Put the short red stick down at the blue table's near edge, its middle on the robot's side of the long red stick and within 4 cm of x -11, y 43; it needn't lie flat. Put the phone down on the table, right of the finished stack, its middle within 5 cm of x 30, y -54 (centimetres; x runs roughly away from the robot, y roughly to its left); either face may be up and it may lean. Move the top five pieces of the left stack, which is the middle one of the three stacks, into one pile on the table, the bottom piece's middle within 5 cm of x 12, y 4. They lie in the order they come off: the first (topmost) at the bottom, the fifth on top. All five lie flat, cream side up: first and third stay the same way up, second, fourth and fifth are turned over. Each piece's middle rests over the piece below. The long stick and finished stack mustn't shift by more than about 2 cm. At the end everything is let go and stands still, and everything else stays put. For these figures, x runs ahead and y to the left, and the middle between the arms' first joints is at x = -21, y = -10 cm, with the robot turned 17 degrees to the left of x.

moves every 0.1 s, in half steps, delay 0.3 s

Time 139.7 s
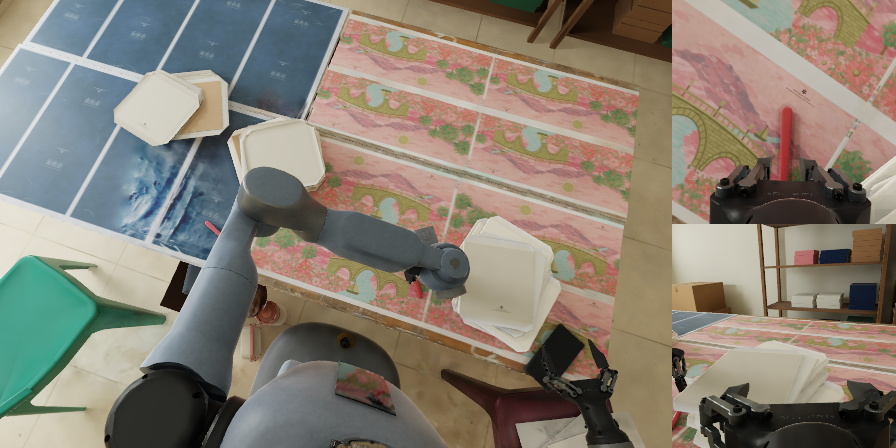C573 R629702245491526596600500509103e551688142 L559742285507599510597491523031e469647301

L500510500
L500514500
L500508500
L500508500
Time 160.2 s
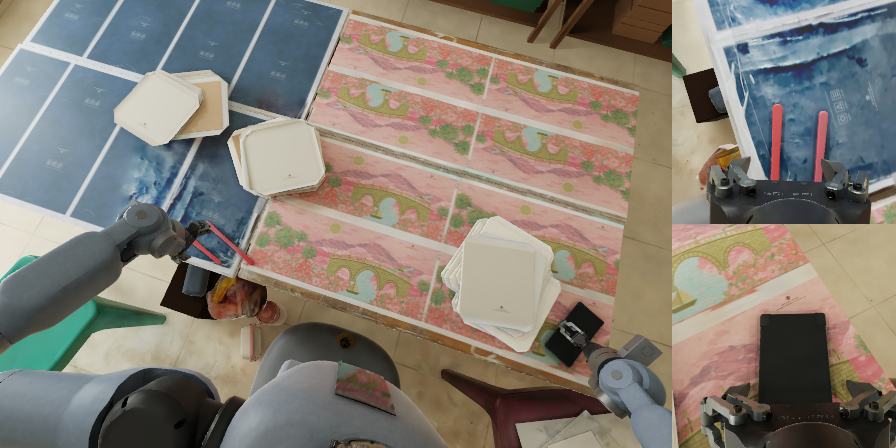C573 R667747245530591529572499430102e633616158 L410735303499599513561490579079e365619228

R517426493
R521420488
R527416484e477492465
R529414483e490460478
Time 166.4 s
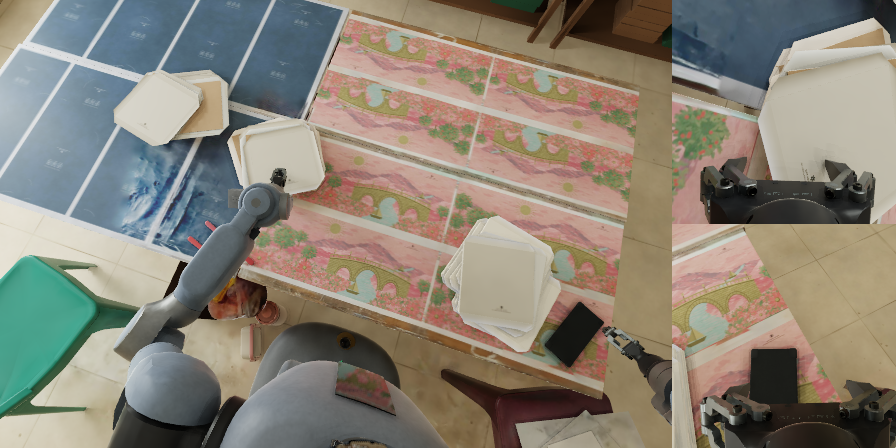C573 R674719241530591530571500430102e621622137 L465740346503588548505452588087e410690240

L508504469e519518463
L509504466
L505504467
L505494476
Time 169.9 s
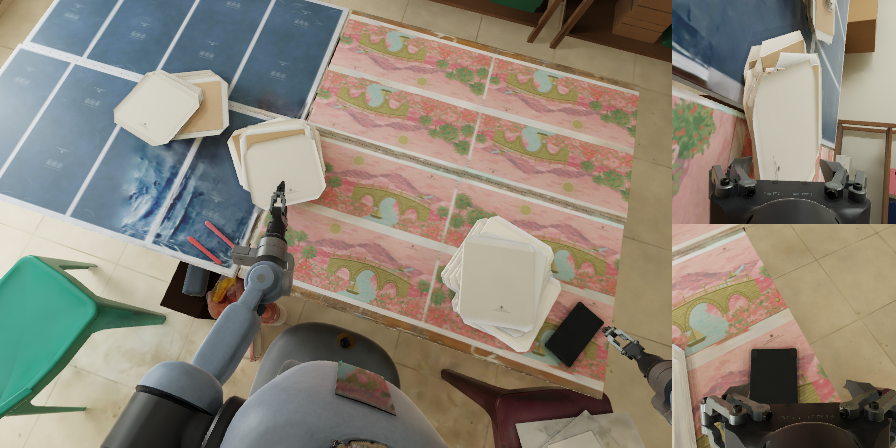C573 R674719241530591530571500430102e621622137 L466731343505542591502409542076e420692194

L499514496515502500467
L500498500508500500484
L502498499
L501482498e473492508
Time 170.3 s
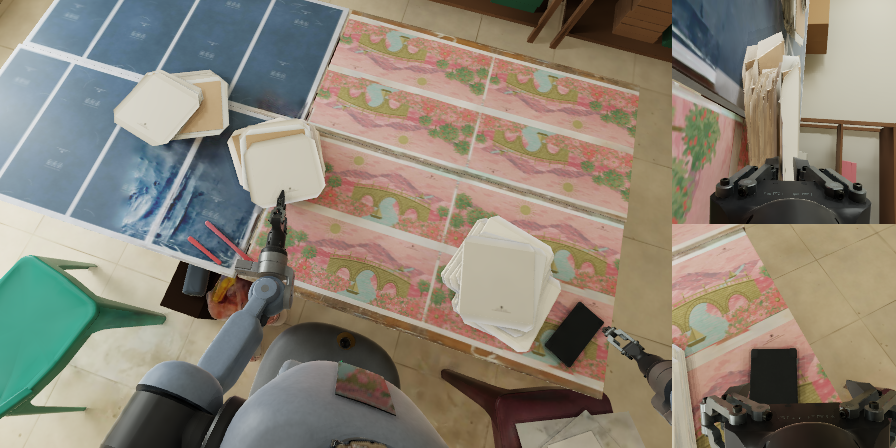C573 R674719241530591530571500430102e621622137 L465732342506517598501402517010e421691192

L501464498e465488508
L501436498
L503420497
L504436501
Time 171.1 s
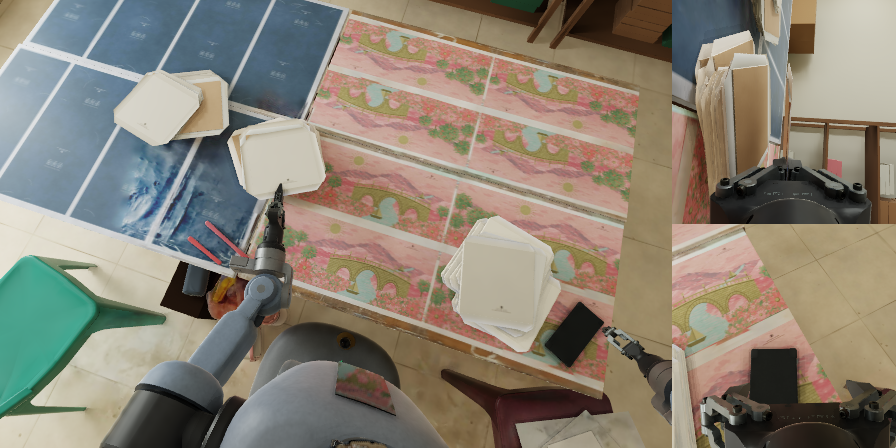C573 R674719241530591530571500430102e621622137 L466717342506515599500401515002e414689193

L515500479501516502498
L532500460501532502498
L534504451499538502498
L534500453498538501499
L534500453500536500498e447456497
L534500453500536500498e454460501
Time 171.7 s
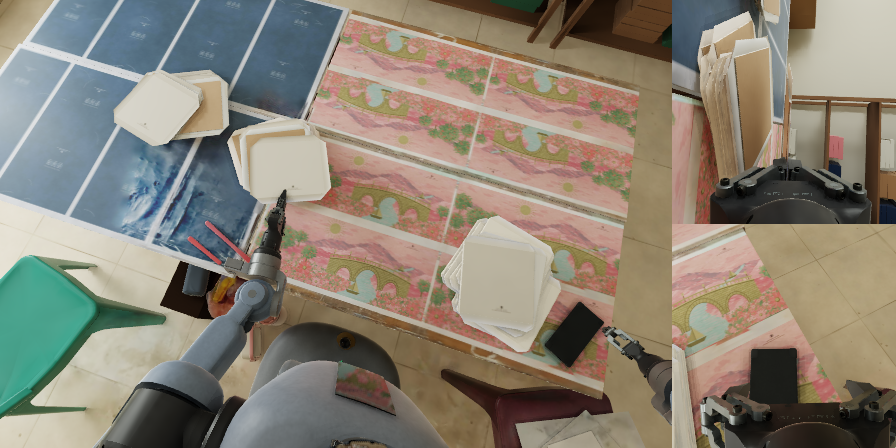C573 R674719241530591530571500430102e621622137 L469718338517516597503401515002e408685191

L532504453498536501498
L529502456499536502499
L531504456501536502498
L530506454500536500499
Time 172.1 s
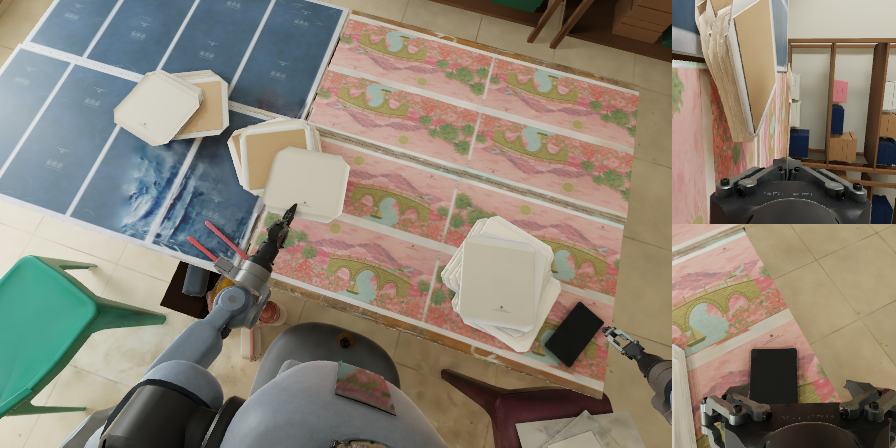C573 R674719241530591530571500430102e621622137 L478718327546516587508401515002e395674191

L530508454498536501498
L530506454499538502499
L531506456498538501498
L531506456498536501498e482488539
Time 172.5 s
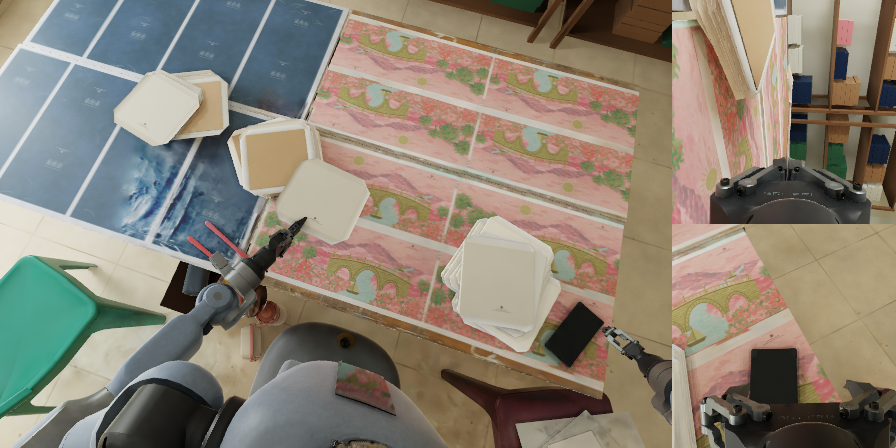C573 R674719241530591530571500430102e621622137 L485718317567517572512401512002e386667197

L533510455501536502499e486494539
L534510453500536500499
L534516453498536501498
L536522450499536502498
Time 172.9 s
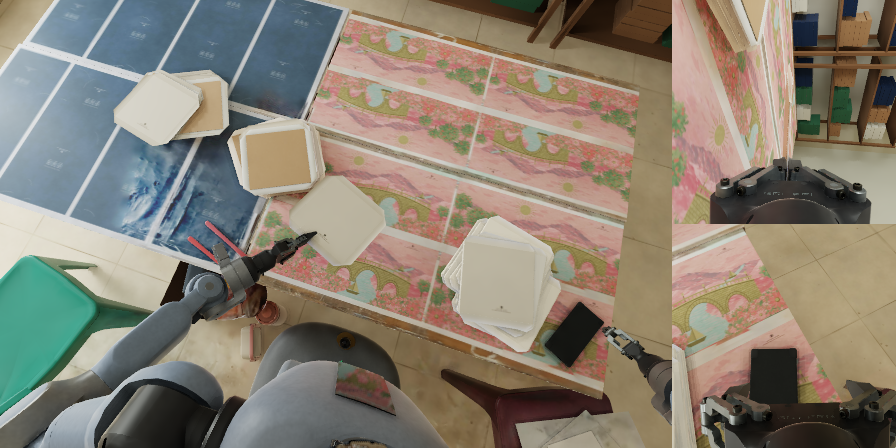C573 R674719241530591530571500430102e621622137 L491719309583518554515402510002e380663205

L531536456500532500498e495502568
L525542466500524500498e499504567
L519546472499518502498
L515526479500512500499
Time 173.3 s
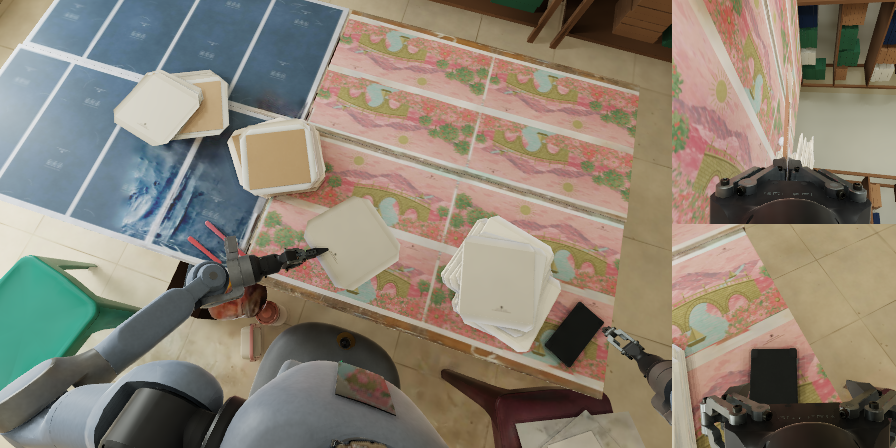C573 R674719241530591530571500430102e621622137 L500723297595518527518402505002e379663215

L509524489500506500498e501500533
L506526492500504500498e500496537
L503526495500504500498
L505520494498504501499
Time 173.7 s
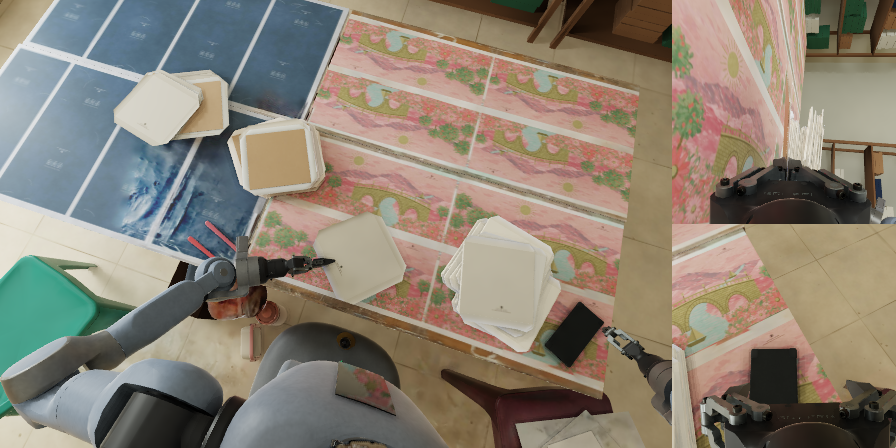C573 R674719241530591530571500430102e621622137 L504730291597519516519402503002e380664224

L505516494
L503512497e500494527
L503512495499502498499e497492532
L501512498
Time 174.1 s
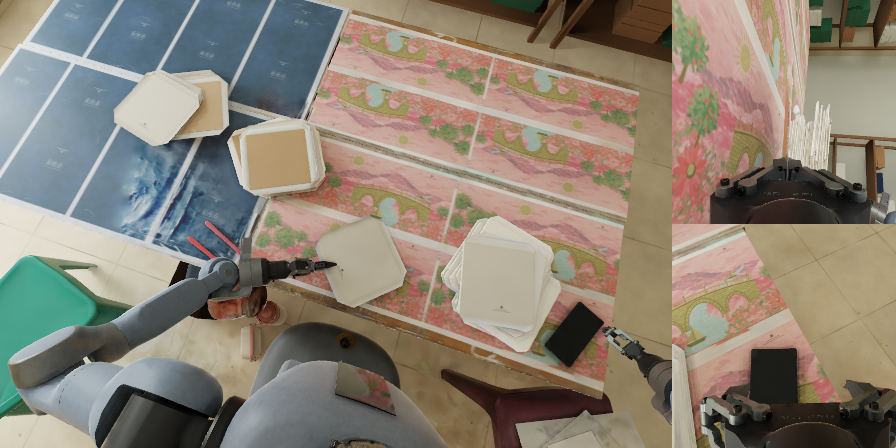C573 R674719241530591530571500430102e621622137 L504734290597519513519402503002e380665228

L501512498500502500498
L503510497
L504506499e500496515
Le498494515
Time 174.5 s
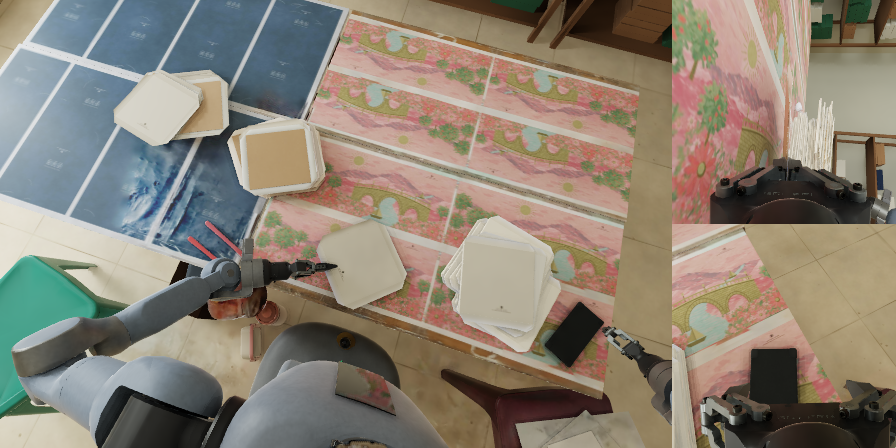C573 R674719241530591530571500430102e621622137 L505736289598519512519402503002e380664232

hold
hold
hold
L499502502499500504516
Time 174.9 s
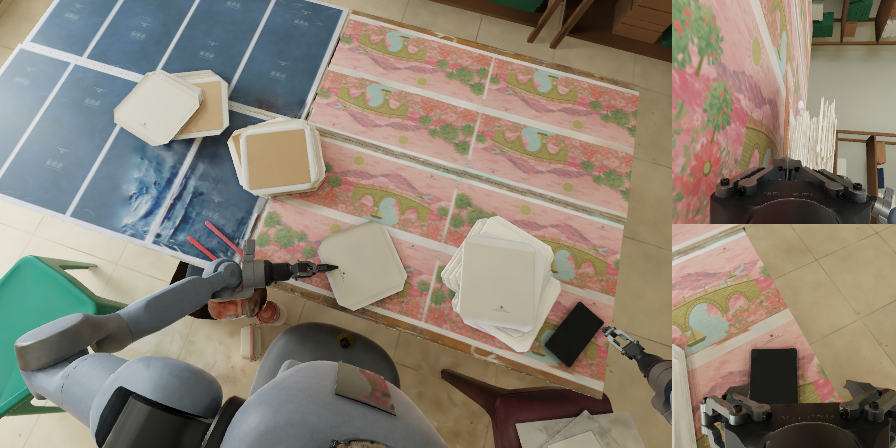C573 R674719241530591530571500430102e621622137 L505737289598519511519402503002e380664234

L498506501500500508516
L498516499499502517513
L495528497496500524500
L486522496497500526500e483466521
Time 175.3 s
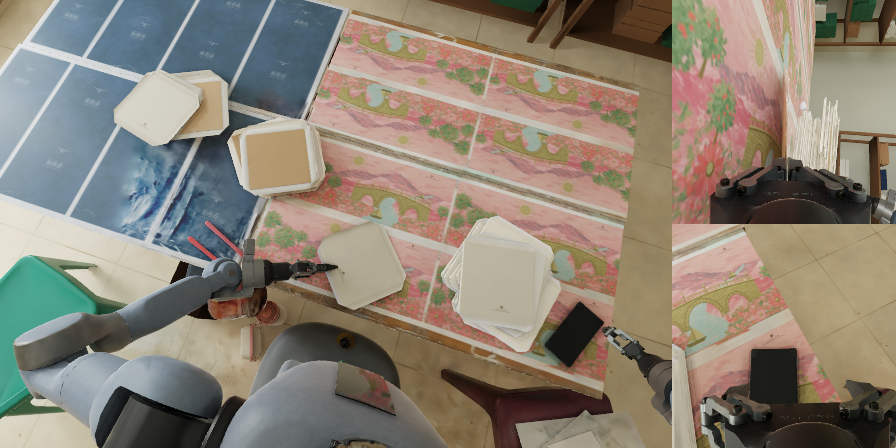C573 R674719241530591530571500430102e621622137 L505738289597520511520402503004e380664234

L481516493498502523500e481460522
L469508492500502515500
L462502492500500506500
L450502492498500507500
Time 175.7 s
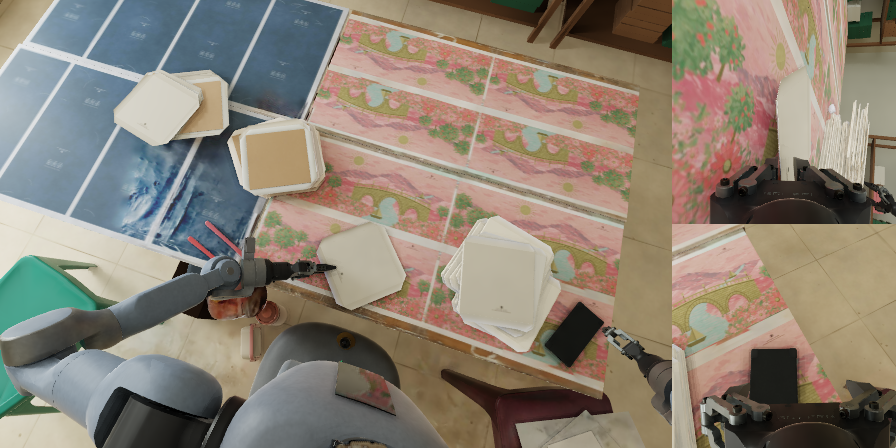C573 R674719241530591530571500430102e621622137 L502744289592538511537407505017e377658237

L451496497498498507500
L468496499
L478468510498492513500
L477438528496484524500
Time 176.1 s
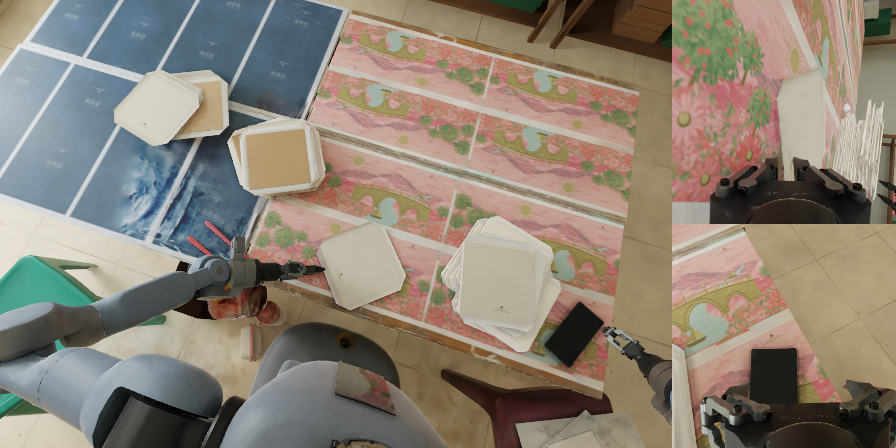C573 R674719241530591530571500430102e621622137 L494744288589544511543410505017e373650239

L492446515500494515500
L509478489
L503502489
L503502495
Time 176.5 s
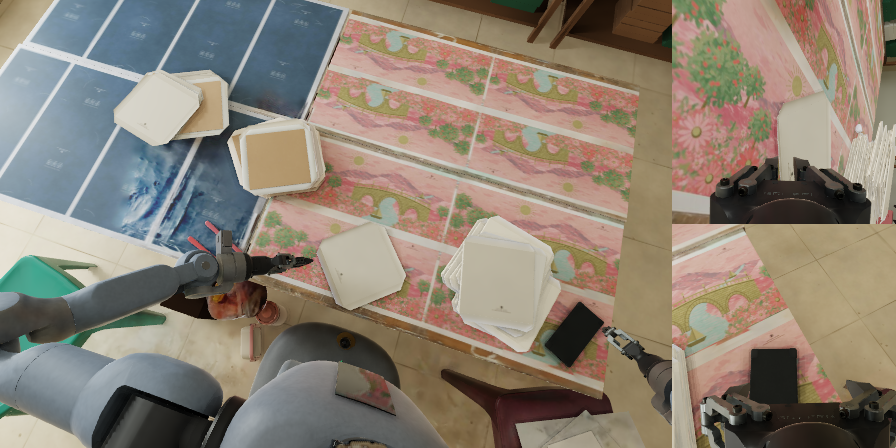C573 R674719241530591530571500430102e621622137 L487739293583553517552415511017e370637241

L503502495
L503502495
L501502496
L501502496
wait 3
L488500522495484506540
L476500546490470509540
L474496555490468509540
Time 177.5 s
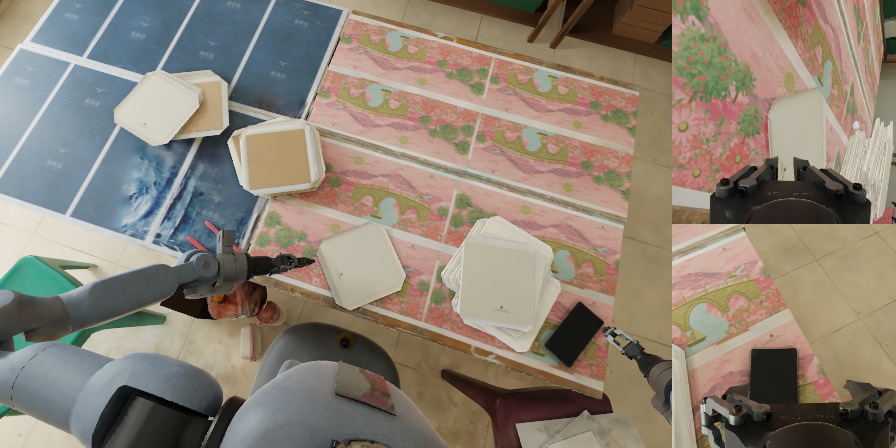C573 R674719241530591530571500430102e621622137 L488736292583554516553416510017e369635242

L474496555490466509540
L474496553490466509529
L475494551490468509516
L474496553488466510505
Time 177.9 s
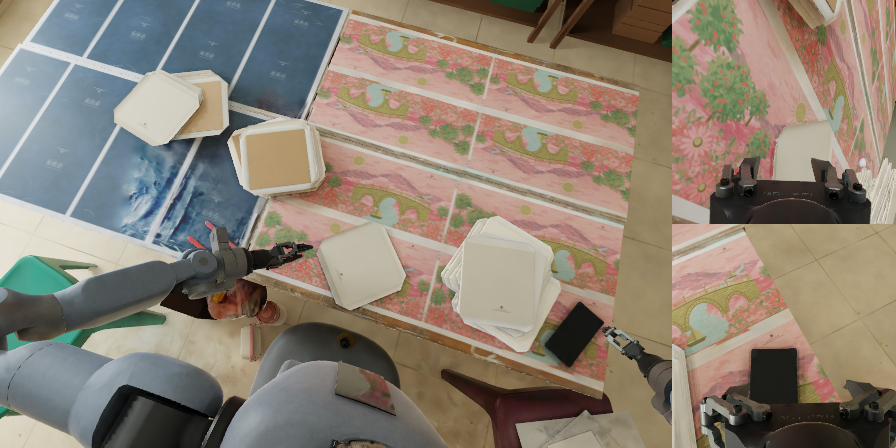C573 R674719241530591530571500430102e621622137 L484737300576559527554419524058e369632243

L477494557490466509500
L479492556492466509500
L479492556490466509500e507546481
L477492557490466509500e510560476
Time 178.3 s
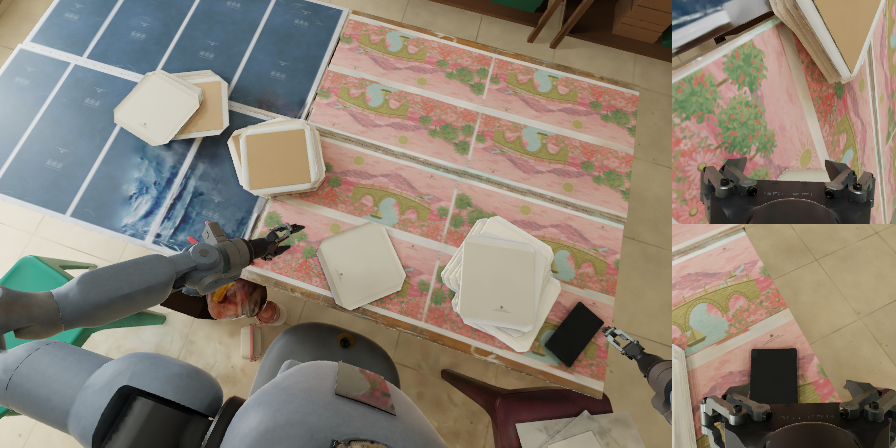C573 R674719241530591530571500430102e621622137 L477737312561569540550428547087e369632243

L477492557491464507500
L477494557490464507500
L478492560490466509500
L475494564492466509500e543590496
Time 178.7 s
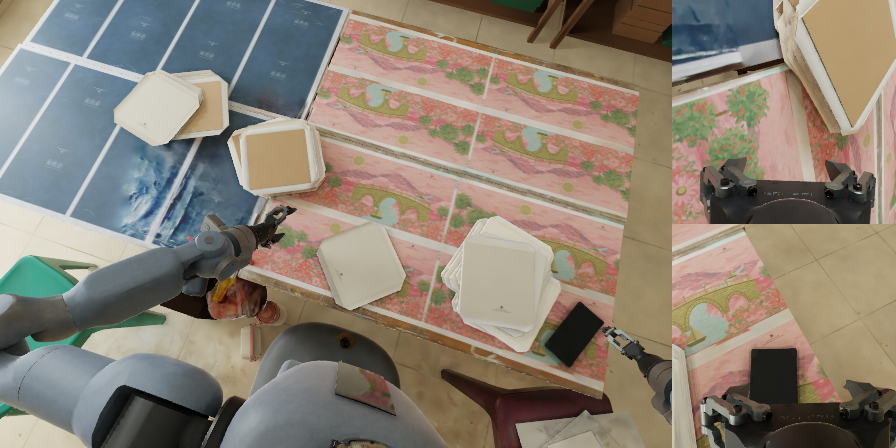C573 R674719241530591530571500430102e621622137 L471737323544576548541436564088e371641241

L475498564492464509500e552596500
L476502561490464507500
L480500560491470507500
L485502548495478506500e542548523
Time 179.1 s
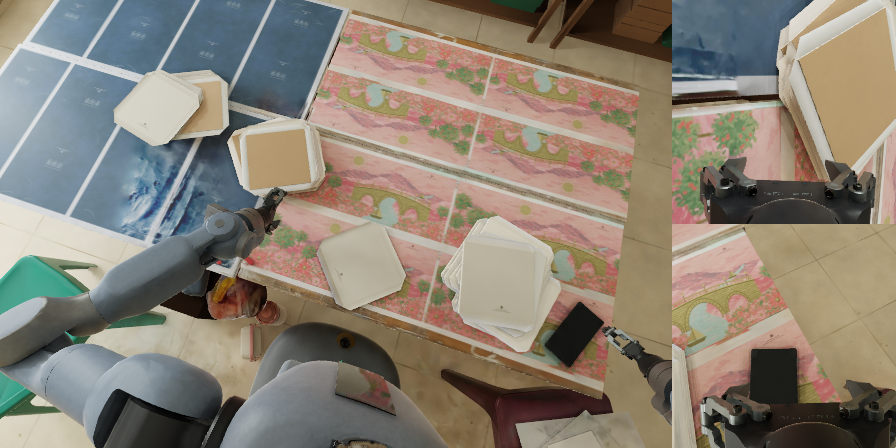C573 R674719241530591530571500430102e621622137 L466737334526582551528444578088e377656241

L490506536497484505500e541546513
L494508529496486501500
L492506529497488503500
L492506523497490503500
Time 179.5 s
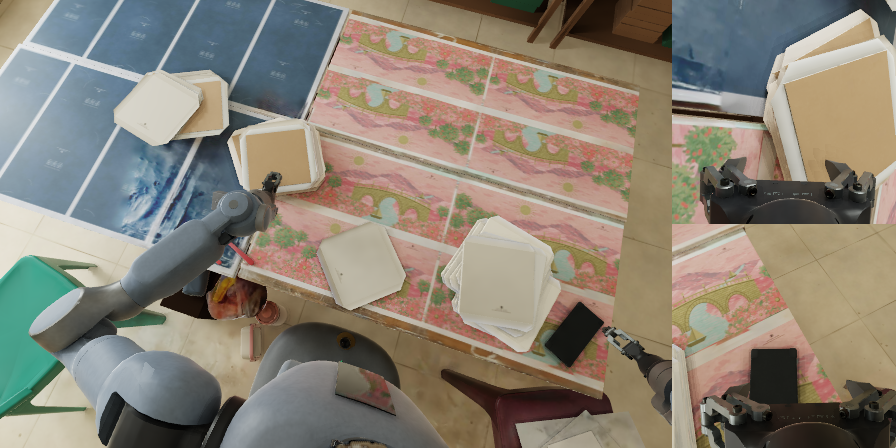C573 R674719241530591530571500430102e621622137 L462738344512586550515449585088e386668246

L494506516498492501500e533534499
L494504514499492502500e535538490
L498508507496494501500
L496502514498494501500
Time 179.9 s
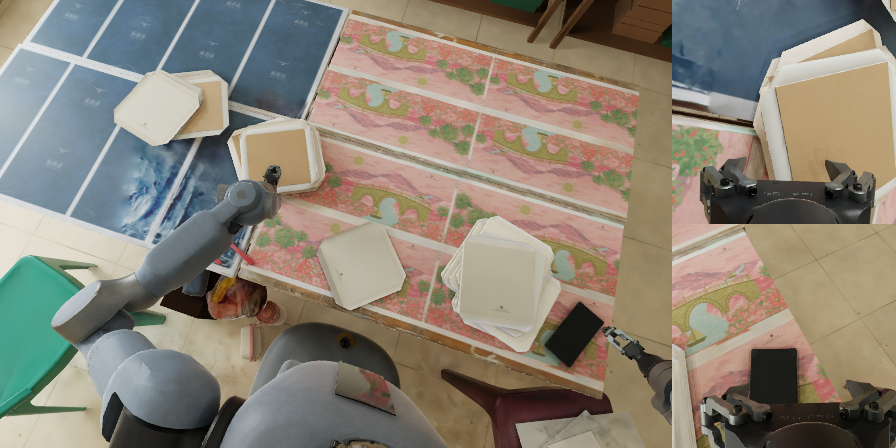C573 R674719241530591530571500430102e621622137 L461739349507587549510451587088e392672249

L494502514498494501500e527524499
L496504509498494501500e531530493
L499504504
L497502503
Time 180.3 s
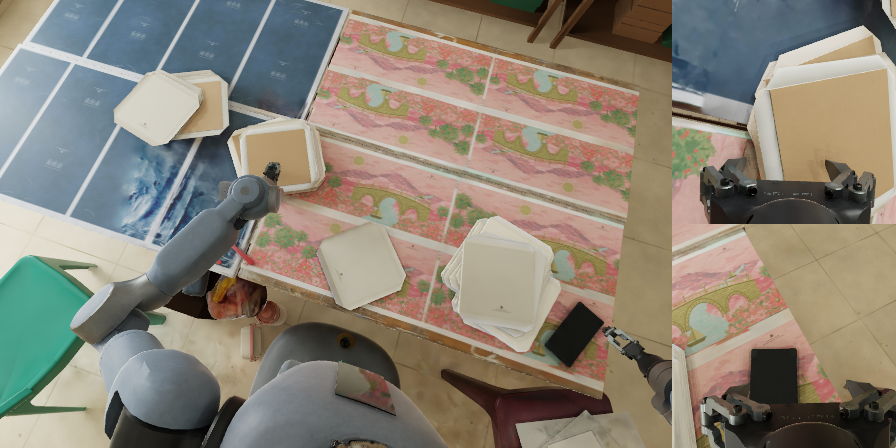C573 R674719241530591530571500430102e621622137 L461740351504588548507452588088e396677249

hold
hold
hold
L498508501
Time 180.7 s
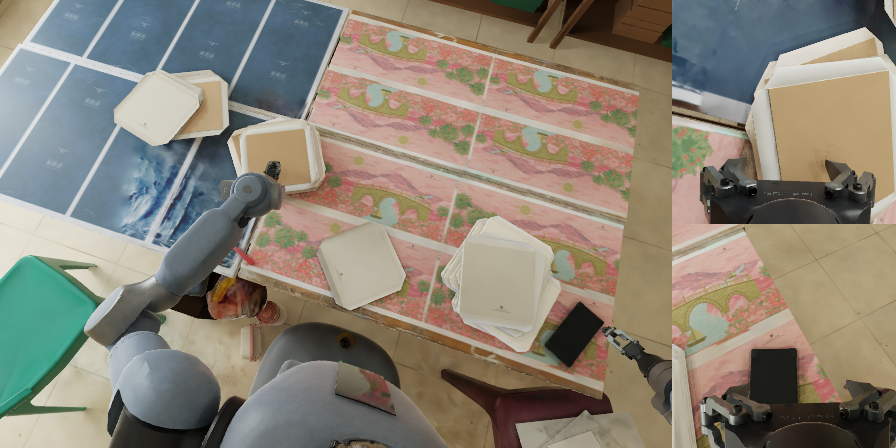C573 R674719241530591530571500430102e621622137 L461740352503588547505453588088e400680248

L499516498
L501514487
L502508477e516524468
L503506468e520528461
L508506462
L508506462
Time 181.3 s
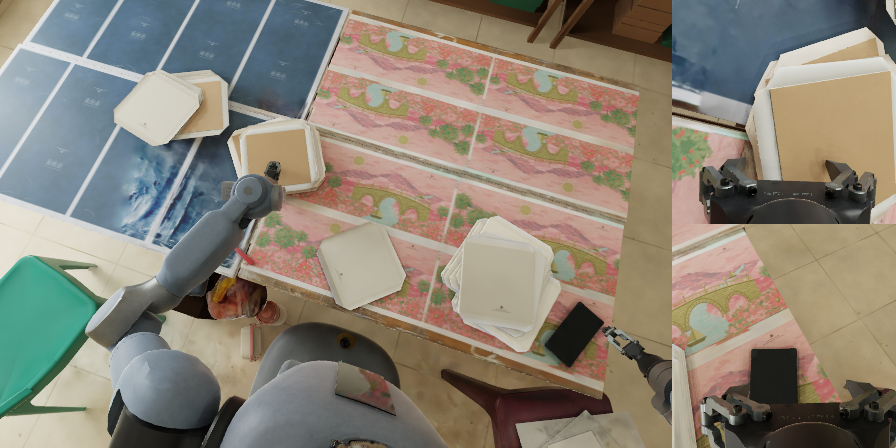C573 R674719241530591530571500430102e621622137 L460741352503588548505452588088e401681247

L507506465
L505506465e514520463
L504506463e521524457
L508506462
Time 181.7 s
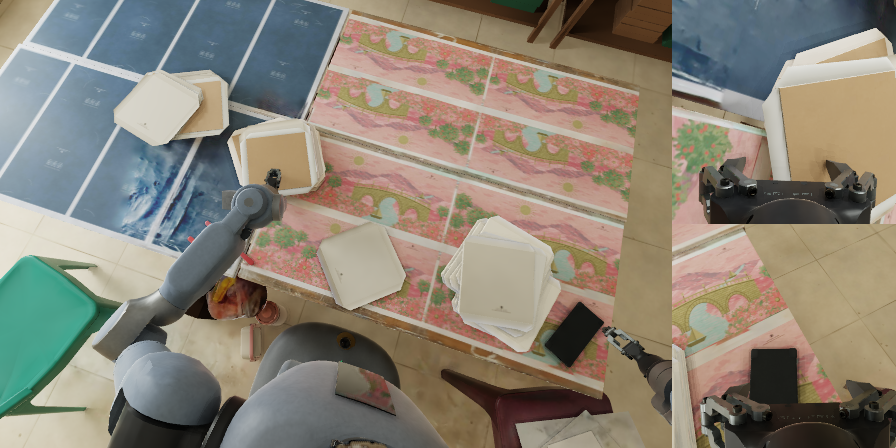C573 R674719241530591530571500430102e621622137 L461741347503588548505452588089e402684242

L506506463
L507506465
L507506465e518518461
L505496474e525520466
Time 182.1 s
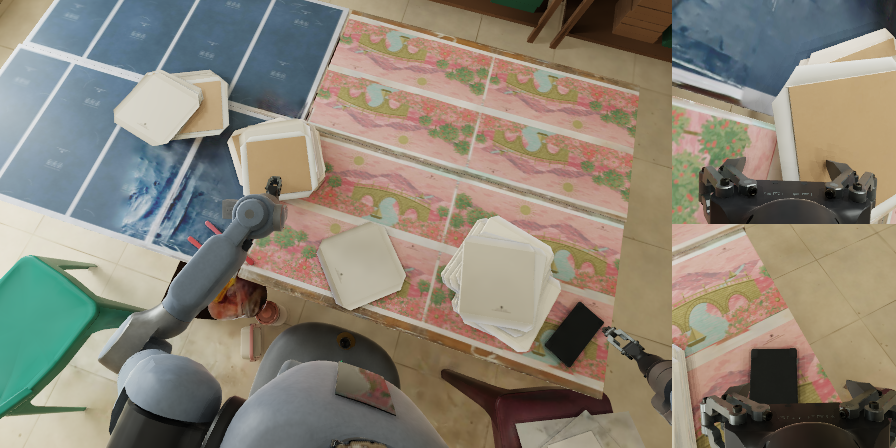C573 R674719241530591530571500430102e621622137 L462741340503588548505452588089e405688234

L505486482
L500482500516500499500
L498484509535500498500
L500492500537500498500e535516384
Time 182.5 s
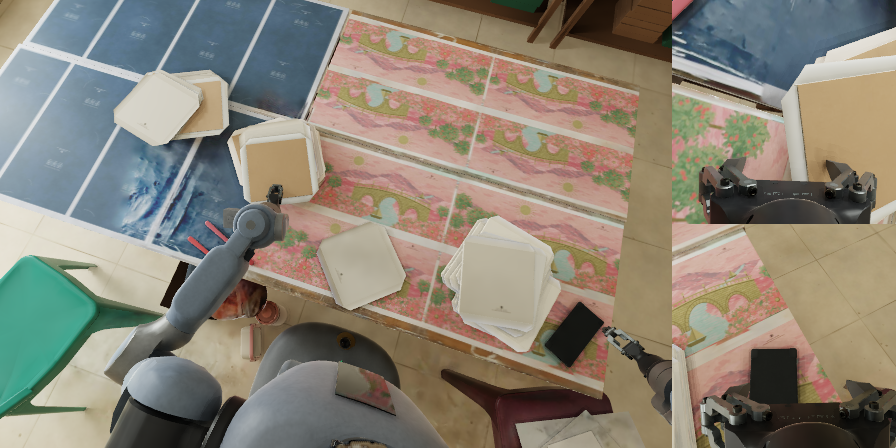C573 R674719241530591530571500430102e621622137 L463741335503588547505453588089e407690228

L499490502537502498500e548516384
L501490504536500496500
L493490506537500498500
L497494505537500498500
